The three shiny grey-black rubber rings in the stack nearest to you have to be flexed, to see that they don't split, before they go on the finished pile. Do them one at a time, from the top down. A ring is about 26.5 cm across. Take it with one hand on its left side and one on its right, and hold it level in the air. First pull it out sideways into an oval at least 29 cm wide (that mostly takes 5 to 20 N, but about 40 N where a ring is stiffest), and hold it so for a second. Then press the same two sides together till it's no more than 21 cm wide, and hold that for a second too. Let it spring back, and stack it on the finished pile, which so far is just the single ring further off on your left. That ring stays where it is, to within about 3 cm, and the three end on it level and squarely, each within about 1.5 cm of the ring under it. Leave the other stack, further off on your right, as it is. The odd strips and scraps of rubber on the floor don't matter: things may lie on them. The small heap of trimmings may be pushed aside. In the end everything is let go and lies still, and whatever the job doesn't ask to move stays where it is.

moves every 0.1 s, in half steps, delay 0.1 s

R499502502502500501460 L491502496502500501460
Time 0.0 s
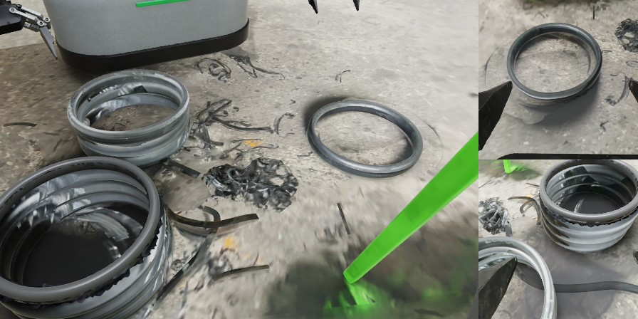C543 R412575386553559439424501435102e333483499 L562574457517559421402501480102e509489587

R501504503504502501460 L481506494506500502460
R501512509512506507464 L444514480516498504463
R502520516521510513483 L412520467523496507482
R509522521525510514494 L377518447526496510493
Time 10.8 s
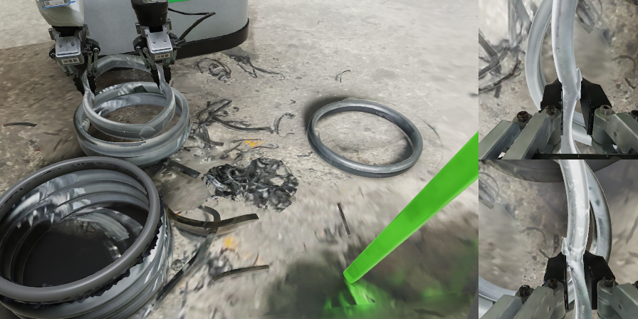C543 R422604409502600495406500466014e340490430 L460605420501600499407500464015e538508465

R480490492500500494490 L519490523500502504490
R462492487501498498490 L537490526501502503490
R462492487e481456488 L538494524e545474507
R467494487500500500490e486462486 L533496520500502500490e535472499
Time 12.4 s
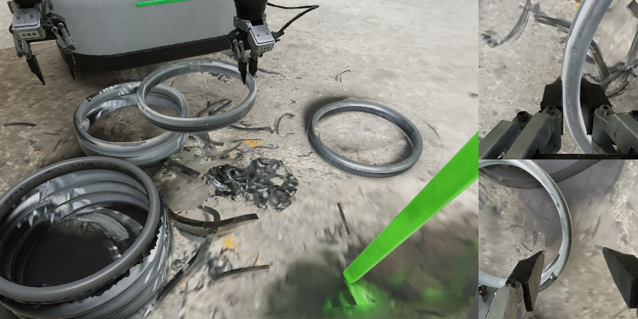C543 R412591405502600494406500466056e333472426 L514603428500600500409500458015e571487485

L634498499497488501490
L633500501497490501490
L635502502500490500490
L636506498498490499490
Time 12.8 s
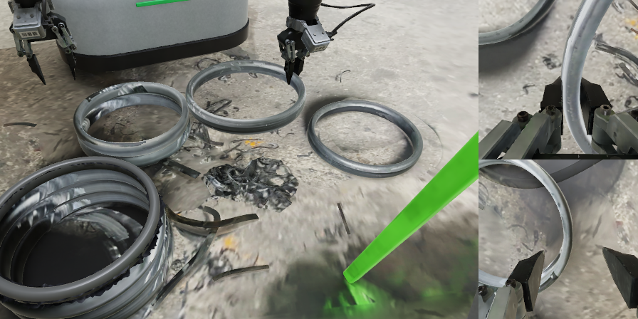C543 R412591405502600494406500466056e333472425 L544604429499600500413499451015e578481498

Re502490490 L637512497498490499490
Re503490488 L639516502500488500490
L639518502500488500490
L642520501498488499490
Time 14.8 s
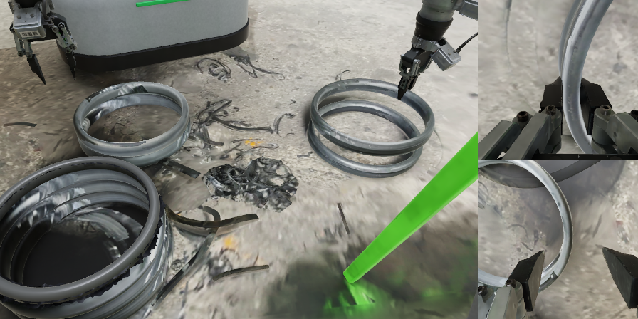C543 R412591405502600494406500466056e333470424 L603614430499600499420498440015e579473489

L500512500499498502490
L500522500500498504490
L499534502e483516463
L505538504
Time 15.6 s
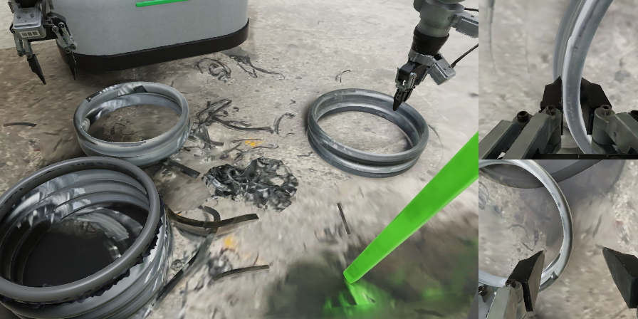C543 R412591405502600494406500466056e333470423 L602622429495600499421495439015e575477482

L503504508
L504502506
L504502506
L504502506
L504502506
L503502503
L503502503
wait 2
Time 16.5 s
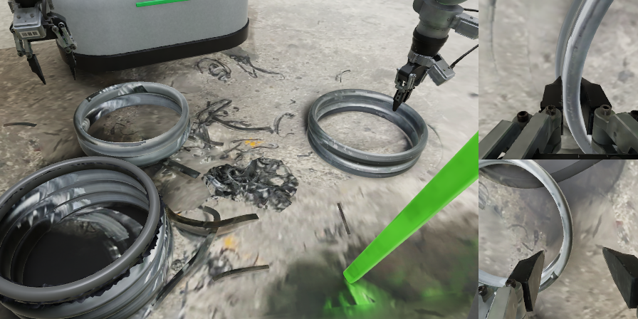C543 R412591405502600494406500466056e333470423 L602622430495600499421496439015e575478482

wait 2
L500498500500500500540
L500498500500500500540
L498488499500500500535
L494480500500502500516
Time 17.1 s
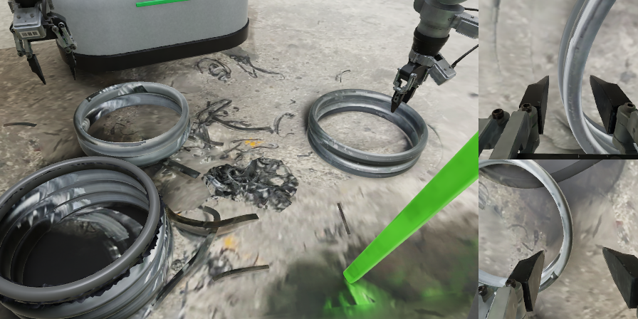C543 R412591405502600494406500466056e333470423 L603621430496600500421497439051e576475483

L477444497496502499500e530434521
L460416497e541408538
L406434497496506499500
L357466492494508500500
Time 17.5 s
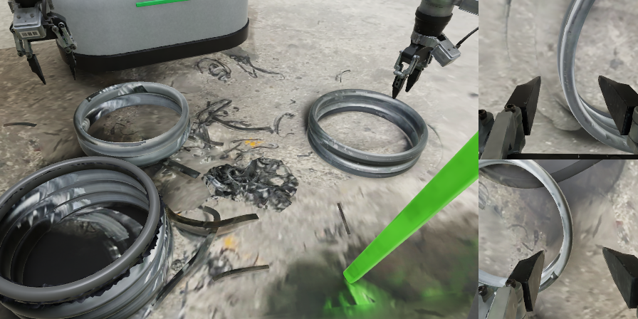C543 R412591405502600494406500466056e333470423 L599609430501600497421500439054e581465487

L320490497497510503500
L328494498495508502500
L335496499495506502500
Re504492491 L335498503496506500500
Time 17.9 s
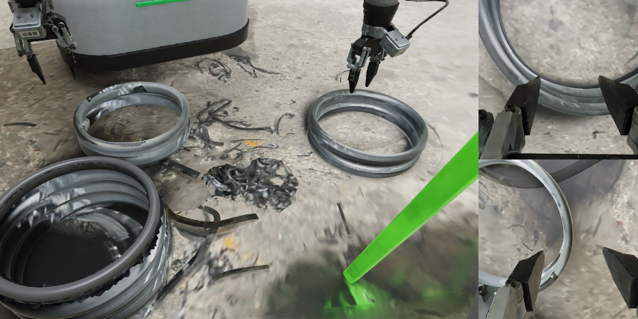C543 R412591405502600494406500466056e333470423 L568608430503600494418499442054e582463490

Re504492491 L334498501496508500500e488542493
L331498502496508500500e483554489
R500504500 L336498501496504500500
R500506500500498500500 L334498501496506500500
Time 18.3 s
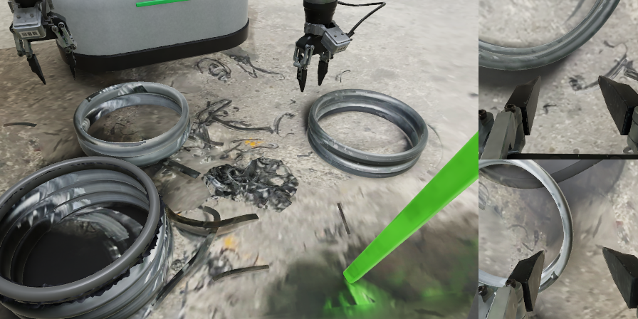C543 R412591405502600494406500466056e334470422 L538608430506599491416500445054e579471486

R501518496500494500500 L340498503496506500500
R500530494502492501500 L343498504496508500500e452570459
R500540494502492501500 L343498504496506499500e441580459
R500544489500490500500 L341500505496504500500
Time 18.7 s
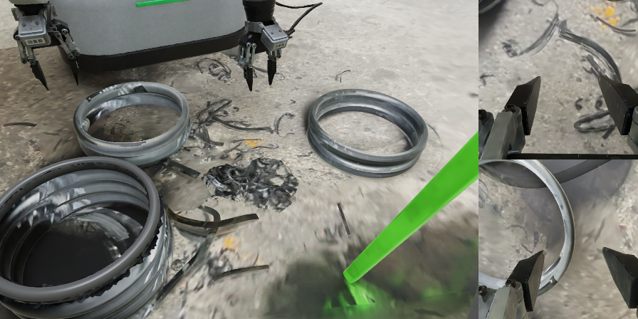C543 R413596404503600494408500461056e335473422 L509608430509599487415501448054e569483475

R500544489500490500500 L340498503496506500500
R499544491501490503500 L348498504496506499500
R499540491501492503500 L364500502496506499500e410566460
R502536490500492500500e518510481 L385502502e417560476
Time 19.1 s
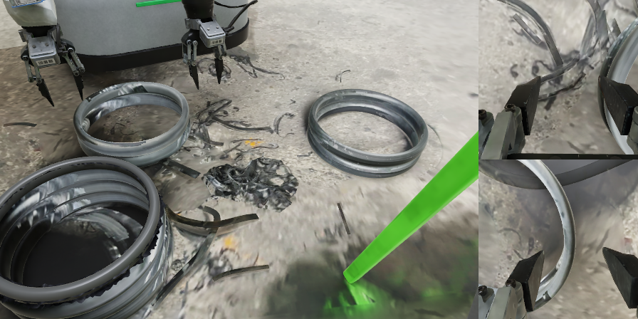C543 R414604402503600495411500455056e338477421 L478607430510598483412500452054e554495465

R499522491e513498479 L428502503
R496512494 L460498499498500499500
R500504496 L490500498
L490500503
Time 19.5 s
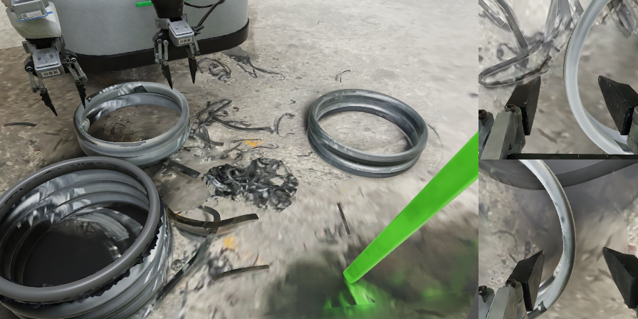C543 R413607402503600495412500453056e339478419 L468607430510598482412500452054e545502462

hold
hold
hold
hold
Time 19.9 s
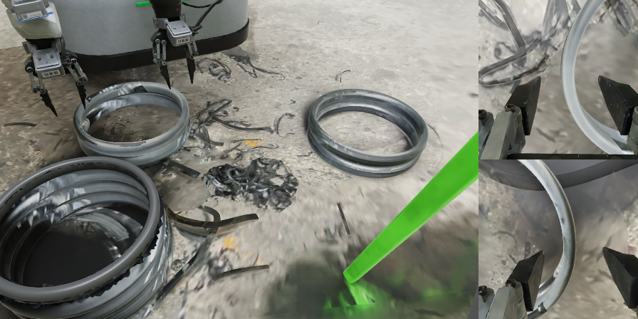C543 R414607401503600495412500453056e340478419 L469607430510598482413501452054e544502462

hold
hold
hold
R500512500500498500488 L502512501500500500489
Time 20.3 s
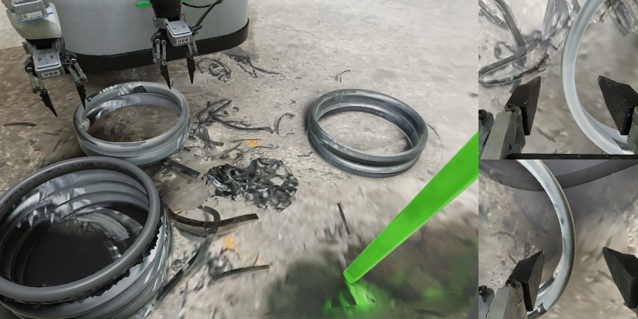C543 R414607401503600495412500453056e340479419 L469607430510598482413501452054e544502462

R502524501500498500488 L502524501500500500489
R503554503500500500492 L506554502500500500492
R502578505 L506576502
R494566509 L511564504
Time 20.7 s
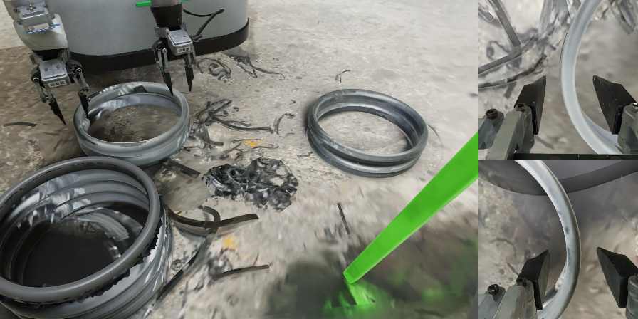C543 R415618401504600495412501452045e343483418 L469618431510598482412500452044e542505465

R491540505 L510540502e492524525
R496518500499500502460e510504491 L503516497500500500460e496516520
R499506504501500503460e506498490 L502506501502498501460
R498500499500500500467 L502500494500500500467
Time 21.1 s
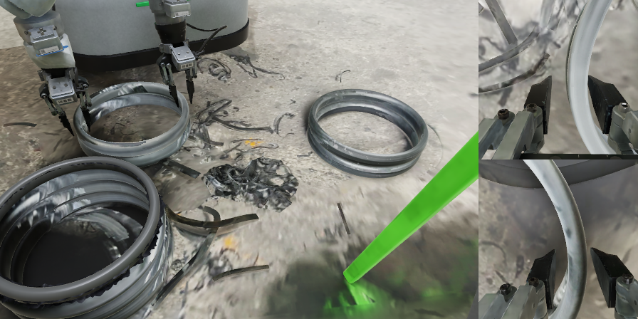C543 R415621402503600495412500452015e345486418 L469622431510598483412500452017e541508467

R501500496500500500486 L503500497500500500483
R499500497500500500487 L503500497500500500483
R499498497500500500488 L503500497500500500483
R499498497500500500488 L503500497
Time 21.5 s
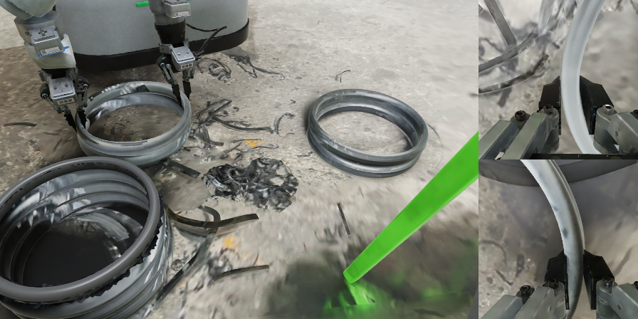C543 R415621402503600495412500452013e346486417 L469622430510598483412500452017e541508467

L503500497
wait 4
R500490500 L502490501
R500478500 L502478501
R490458492 L510458508
R482446486497500501490 L518446514501500498490
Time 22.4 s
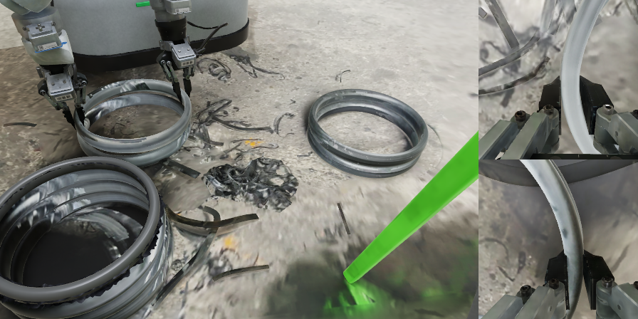C543 R414617402503600496412501452013e344482417 L470617430510598482412500452017e543506467

R465440475496500505490 L534440522501500496490
R448440468495500507490 L546440531504500495490e545474516
R444454463493500508490 L548456532505500493490e540476514
R444468463492500510490 L543472532505500493482
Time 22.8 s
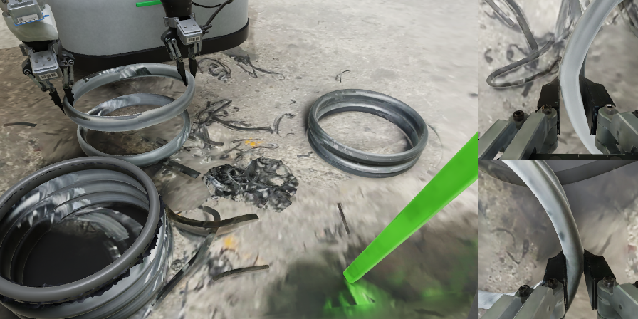C543 R412605401505600496412502452015e339475418 L474605432509598481412499452019e550502468

R450486469494502510490e491472496 L538492530507498492481
R454498469494502510490e496480494 L535504527507498492481
R455504471494502510490 L533510526507498492490
R455504473494502510490 L533510524506498491490
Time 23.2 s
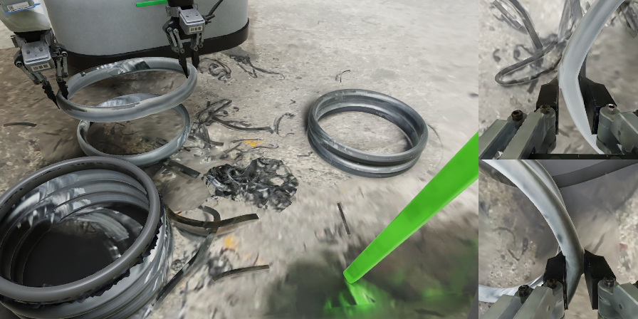C543 R411603400505600496413502451015e338472417 L475602432509598481412499453020e552500468

R455506473494502510490 L532512523506498491490
R455506473494502510490 L532512523507498492490
R455506473494502510490 L531512525507498492490
R455506473494502510490 L531512525507498492490
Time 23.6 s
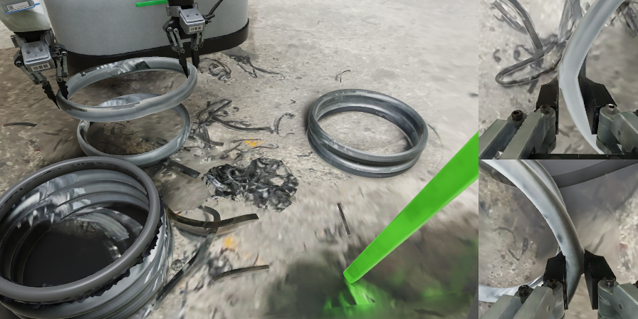C543 R411603401505600496413502451015e338471417 L475602432509598481412499453020e552500468

R455504471494502510490 L532512523506498491490
R455504471494502510490 L532512523506498491490
R455506471494502510490 L532512523507498492490
R455506473494502510490 L531512525507498492490
R455506473494502510490 L532512523507498492490
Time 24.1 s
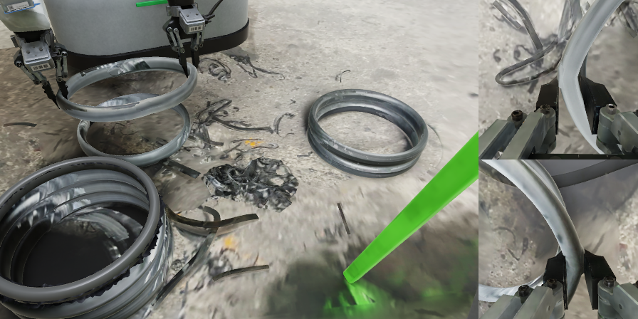C543 R411603401505600497413502451015e338471417 L475602433509598481412499453020e552500468

R455506473494502510490 L532512523506498491490
R455506471494502510490 L532512523506498491490
R455506471494502510490 L532512523507498492490
R455506473494502510490 L532512523507498492490
R455506473494502510490 L532512523507496492490
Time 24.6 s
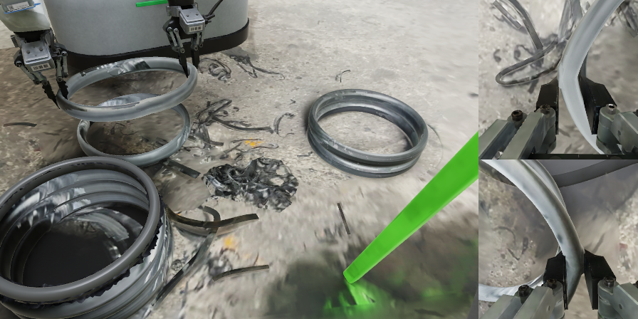C543 R411603401505600497413502451015e338472417 L475602433509598481412499453020e552500468

R471506480494502509490 L516512513505496493490
R487506489495502507490 L500512504504498495490
R520506508497502503490 L468510489503498497490
R550504526500502500490 L441508474502498501490
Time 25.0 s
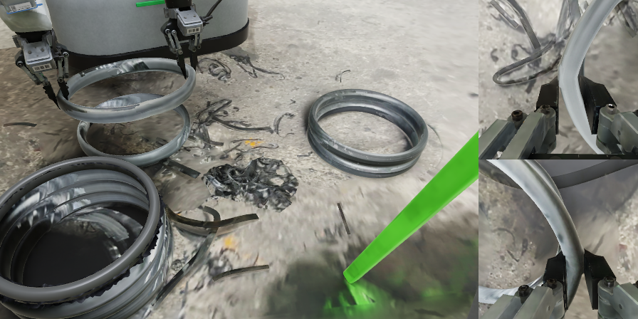C543 R413603400503600495412500452015e340474416 L472604431510598482412500452019e548501466

R573502544504500495490 L420504462498498506490
R591500553506500491490 L413500454496500509483
R584498553506500490490 L419496459494500509484
R581496556507498488490 L429492461494500509484
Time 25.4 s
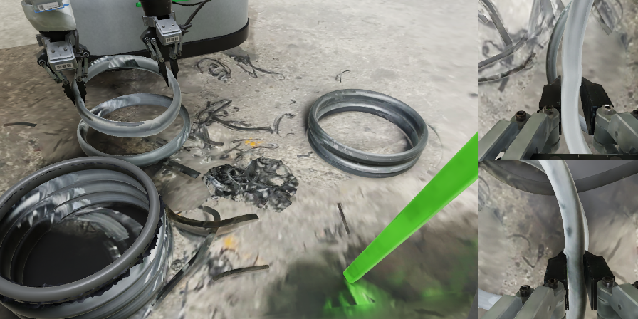C543 R422605403502600492411498454014e344480415 L460606426509598483413500451017e539505461

R561496552509496488490 L449488471494502509484
R552494549511496489490 L464486477495502507490
R544494546510496491490 L467486480493502506490
R545494544508496490490 L467486480493502506490
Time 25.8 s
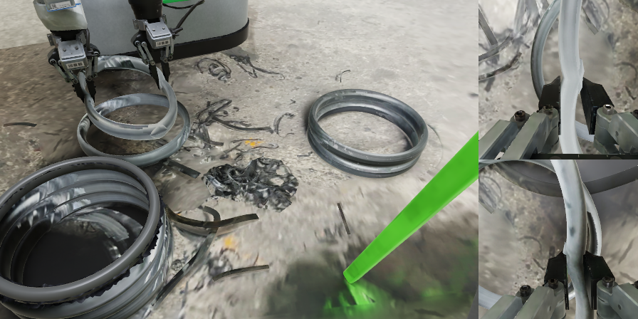C543 R424605404502600493411498454014e345482414 L459606425509598483413500451017e536506460

R543494543509496488490 L468484483494502509490
R543494543509496488490 L468486483494502509490
R541494542508496490490 L468486483494502509490
R541494542508496490490 L466486482495502507490
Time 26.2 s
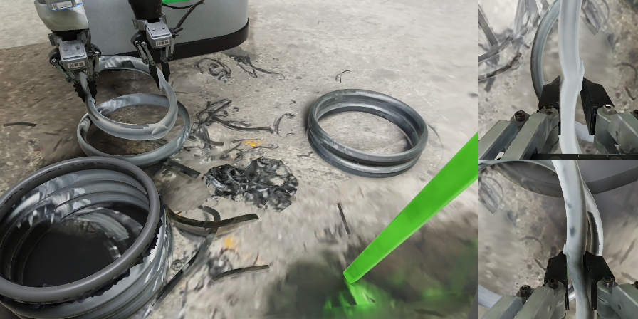C543 R424605404502600493411499454014e345482414 L459606425509598483413500451017e536506460

R541494542510496491490 L468486483495502507490
R541494542510496491490 L468486483493502506490
R541494542508498490490 L468486483493502506490
R542494540508498490490 L468486483493502508490
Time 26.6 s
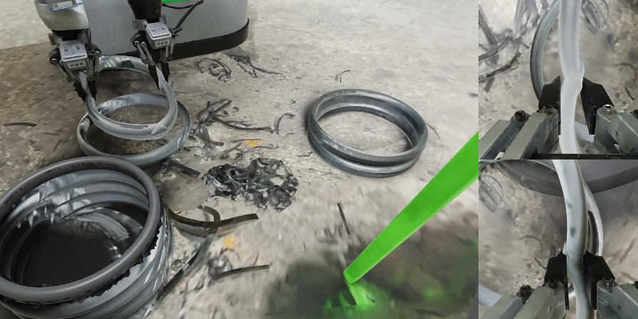C543 R424605404502600493411498454014e345482414 L459606425510598483413500451017e536506460

R541496542508496490490 L467486485494502509490
R541496544511496489490 L467486485495502507490
R541494544511496489490 L468486483495502507490
R539494542508496490490 L468486483495502507490
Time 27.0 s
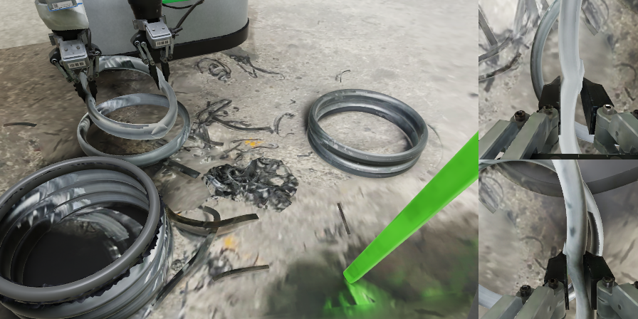C543 R424605404502600493411499454014e345482414 L459606425510598483413500451017e536506460

R539494542508496490490 L468486483494502509490
R539494542508496490490 L468486483494502509490
R523494533508496490490 L484486491495502507490
R507494525507498492490 L499486502496502505490
R482496508506498496490 L525486514497502503490
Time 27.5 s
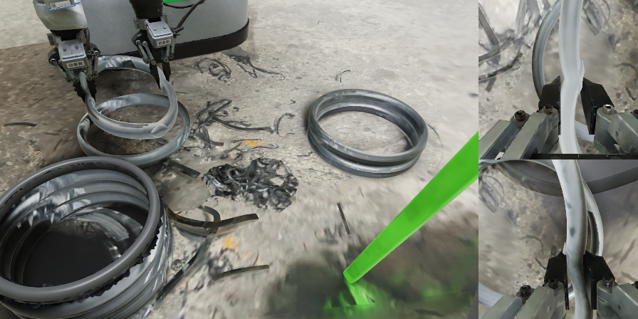C543 R423604404503600493411499454014e344480415 L461606425509598483413500451017e538505461

R465496497504496500490 L540488524498504499490
R462498491 L535492525
R468500487500500500490 L525494523500502500490
R483498493499500502540 L510496517
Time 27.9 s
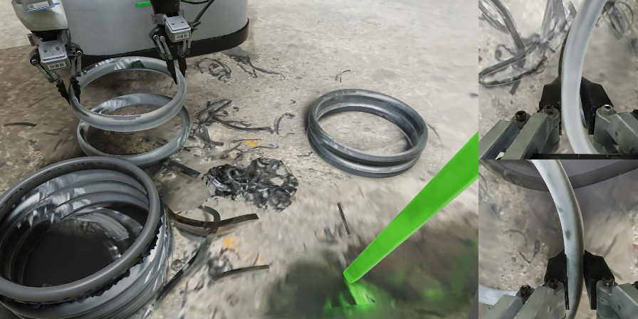C543 R416604402504600495412501452014e341475416 L469604429510598482413500451016e545503464

R490496498499500502540 L501498509
R497478501500500500536 L504498506
R503462503501500498517 L510498502
R507452503501498498505e491468494 L548496500e541472510
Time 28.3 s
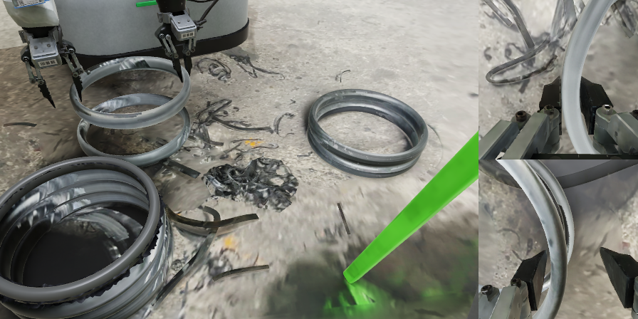C543 R414598401503600495412500453055e339471416 L474605431511598483413501451016e551500467

R507450505e491468494 L578496499499498502490e563460525
R504466506 L611496497
R505480509 L617494497499496502490
R503492508 L624494498
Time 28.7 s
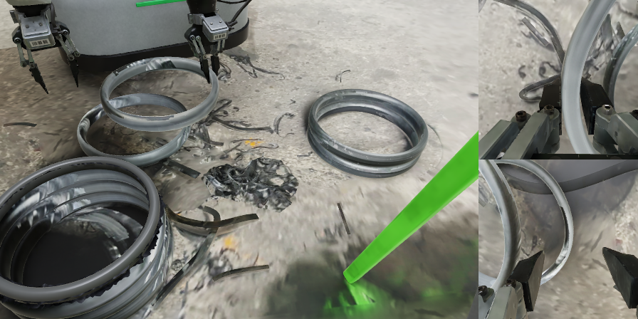C543 R414592401503600495412500452055e337467416 L494605431511598484414501449016e562493475

R504498506 L624494496497496503490
R502500505 L622494497e558460586
R502500505 L626496498499496502490e548464586
R502502505 L623496495499494502490
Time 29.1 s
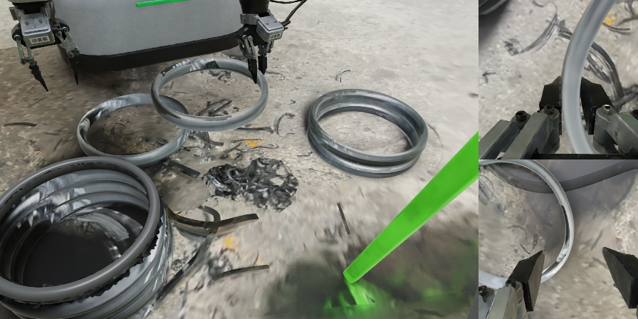C543 R414592401503600495412500452055e337467416 L521605431510598484415500448016e575483489

R502502505 L627496490497494501490
R502502505e506492490 L631496490497494501490
R501502503e507492488 L630496492e519472559
R501500503 L633498491498494499490e515480555
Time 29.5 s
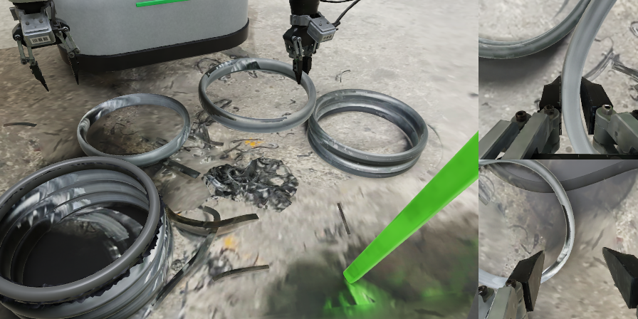C543 R414592401503600495412500452055e337466415 L547605431510598484416499445016e581475502

L631500490497492501490
L632500492498494499490
L639498493
L637498490498494499490
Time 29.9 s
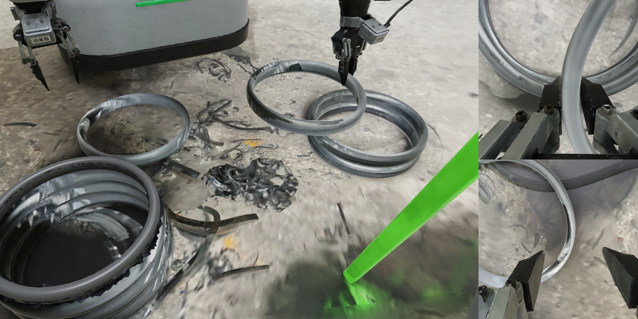C543 R415592402503600495412500452055e338466415 L573605431510598484418499443016e583471509

L637498490497494501490e501500513
L627498490496494499490e500504506
L612500495498492499490
Re506492491 L566500496
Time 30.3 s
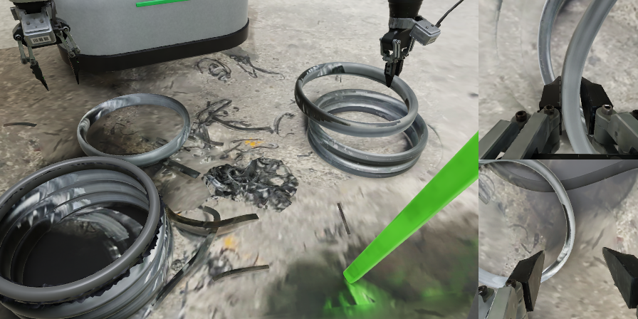C543 R415592402503600495412500452055e338465414 L600605431511598484421499439016e583470510

Re506490490 L536498491
L504500491
L496500490
L493500491
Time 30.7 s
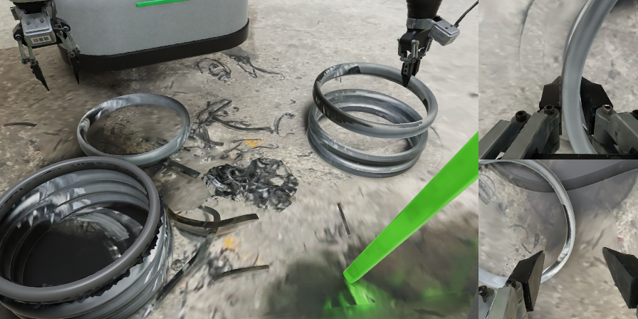C543 R415592402503600495412500452055e338465414 L604605431511598484421499439016e583470510

L492500493
L492500493
L494500493
L494500493
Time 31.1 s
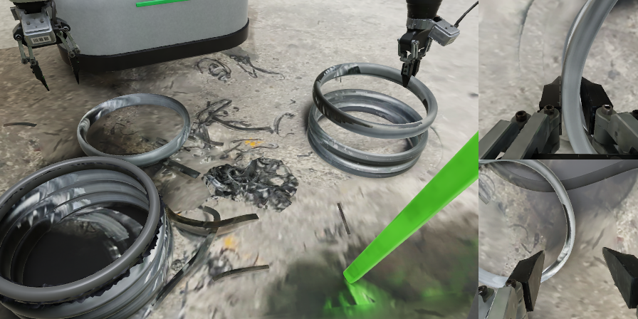C543 R415592402503600495412500452055e338465414 L603605430510598484421498439016e583470510

L497498497
L499500497
hold
hold
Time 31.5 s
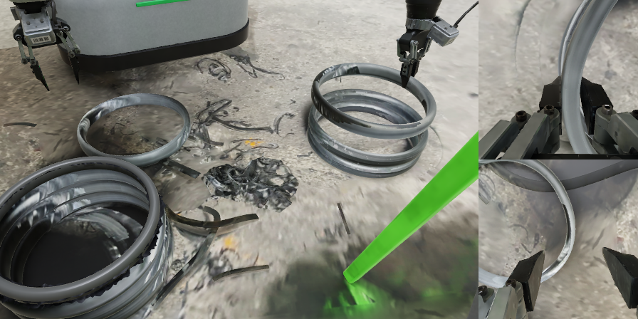C543 R415592402503600495412500452055e338465414 L603605430510598483421498439016e583471509

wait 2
L501510496
L504520491499500497490
L503532493
L501538496501500496490
L504532501
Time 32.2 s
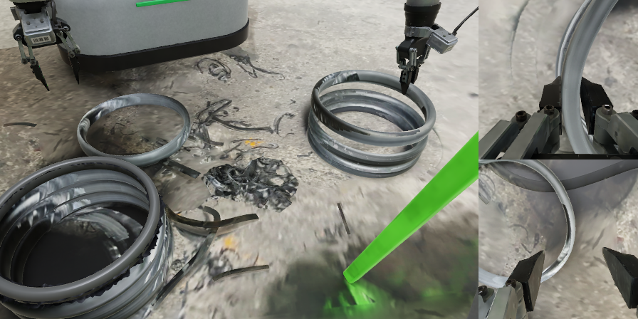C543 R415592402503600495412500452055e338465414 L603610427512598482420499439016e582473506

L503522503
L503510503e499498487
L503504503e502494490
L503502503
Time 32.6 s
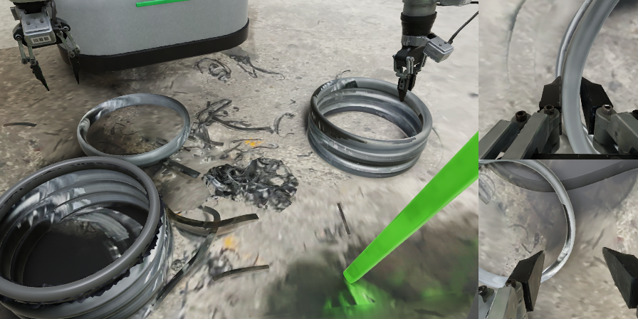C543 R415592402503600495412500452055e338465414 L603613427512598483420499439016e582474503

L503502503
L503502503
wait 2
L501500503500500500540
L501498503500500500540
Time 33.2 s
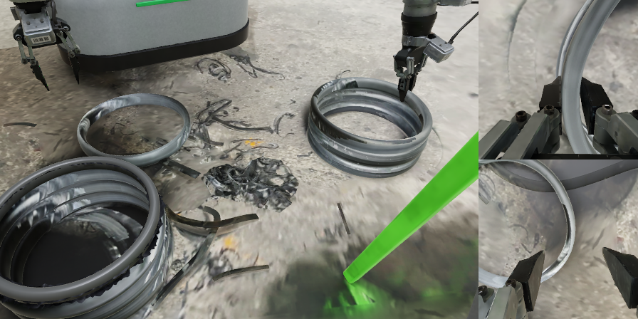C543 R415592402503600495412500452055e338465414 L603613427513598483420500439021e582474503

L499488502502500501534
L497480501502500501515
L481446499500498500500
L465418501499496502500
